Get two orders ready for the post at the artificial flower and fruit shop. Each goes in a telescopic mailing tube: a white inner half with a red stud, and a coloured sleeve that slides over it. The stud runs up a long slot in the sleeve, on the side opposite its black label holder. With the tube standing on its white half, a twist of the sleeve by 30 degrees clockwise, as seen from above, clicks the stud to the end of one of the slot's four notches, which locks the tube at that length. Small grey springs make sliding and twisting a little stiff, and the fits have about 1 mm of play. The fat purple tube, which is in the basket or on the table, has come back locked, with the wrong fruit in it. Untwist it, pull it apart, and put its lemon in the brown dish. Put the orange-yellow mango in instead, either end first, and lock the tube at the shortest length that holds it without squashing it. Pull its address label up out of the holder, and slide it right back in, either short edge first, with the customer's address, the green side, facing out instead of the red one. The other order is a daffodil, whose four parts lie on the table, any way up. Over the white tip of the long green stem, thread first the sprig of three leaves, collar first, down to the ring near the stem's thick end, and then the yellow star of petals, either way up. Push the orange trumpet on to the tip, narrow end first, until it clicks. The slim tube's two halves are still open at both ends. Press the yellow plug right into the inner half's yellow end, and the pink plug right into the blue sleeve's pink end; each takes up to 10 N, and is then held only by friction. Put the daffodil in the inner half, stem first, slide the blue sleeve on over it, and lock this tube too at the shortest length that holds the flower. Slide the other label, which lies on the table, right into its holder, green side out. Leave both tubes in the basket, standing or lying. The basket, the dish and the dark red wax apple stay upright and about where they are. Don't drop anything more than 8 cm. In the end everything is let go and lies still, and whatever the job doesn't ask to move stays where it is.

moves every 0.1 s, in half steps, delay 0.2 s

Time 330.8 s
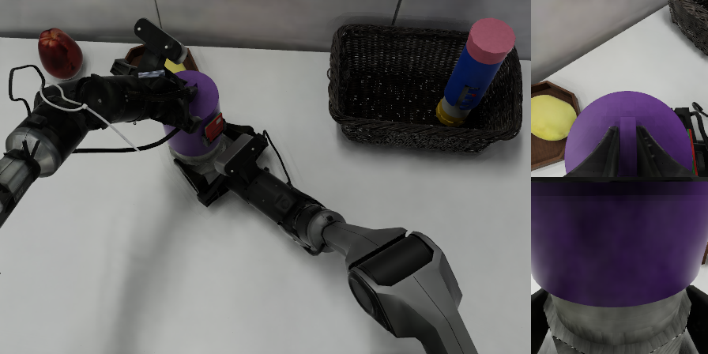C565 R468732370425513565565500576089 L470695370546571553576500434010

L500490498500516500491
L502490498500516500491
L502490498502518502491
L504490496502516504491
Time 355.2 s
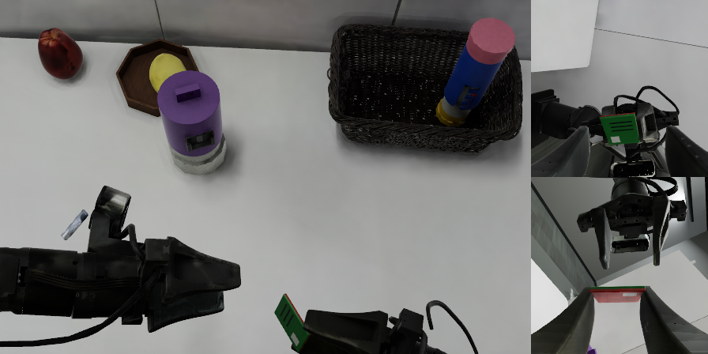C565 R504654279407486533525408531033 L488649287594533507531407519049

R500496498 L506508481486498495500
R500496498 L509508485488498495500
R500496500 L513508489488498495500
L515508491488498495500
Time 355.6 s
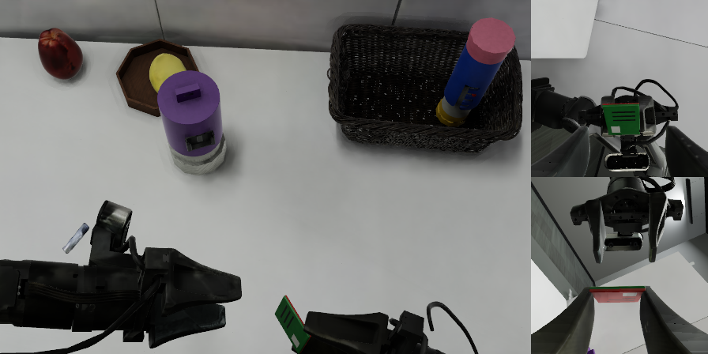C565 R504653279407485533525408530033 L489650284595531505529408526049

L512506495492498497500
L508506499
L504506502
L504506500
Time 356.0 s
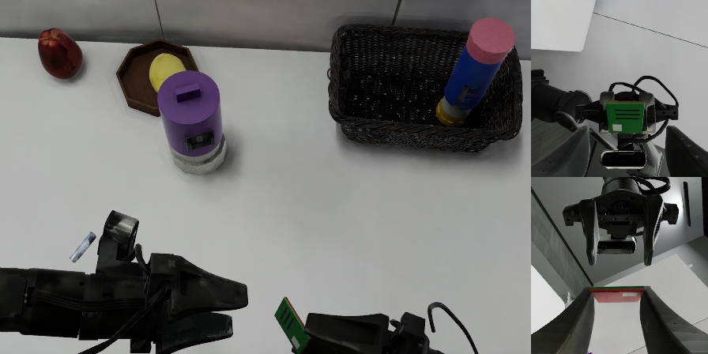C565 R504653279407484532526408530033 L490650283595530504527409530049

L504506500
L504506500
L502504502
hold
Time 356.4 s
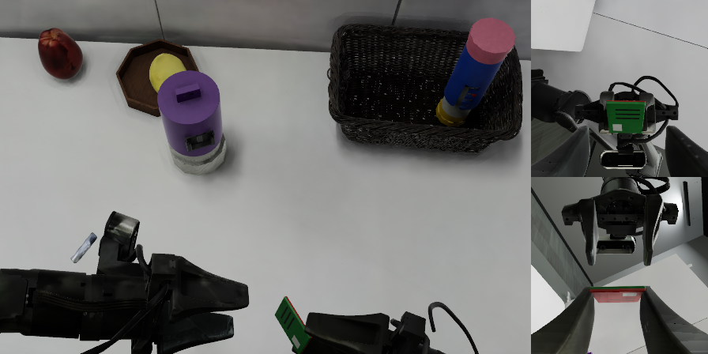C565 R504653279407484533526408530033 L491650283595530505527409531049

hold
hold
hold
L514506501
